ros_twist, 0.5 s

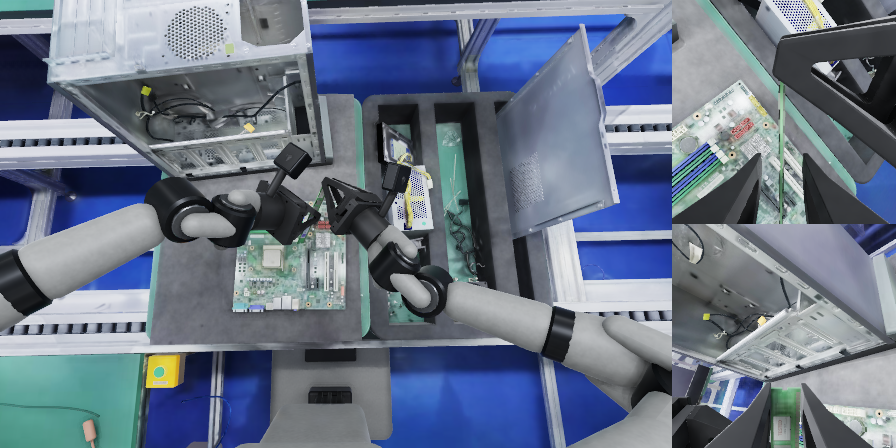R 465 -26 205, 77 58 -25, 19 -59 -78, 18. L 421 12 179, 18 -59 -78, -62 -69 38, 25. Base. Camera 260 -39 770, 23 1 -97, -1 -100 -1

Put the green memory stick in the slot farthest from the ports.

right_twist: {linear: {x: 0.001, y: -0.001, z: 0.000}, angular: {x: 0.00, y: 0.00, z: -0.01}}
right_gripper: {position: 0.011}
left_twist: {linear: {x: -0.005, y: 0.002, z: -0.004}, angular: {x: 0.01, y: 0.02, z: 0.00}}
left_gripper: {position: 0.000}
cmd_vel: {linear: {x: 0.000, y: 0.000}, angular: {z: 0.000}}
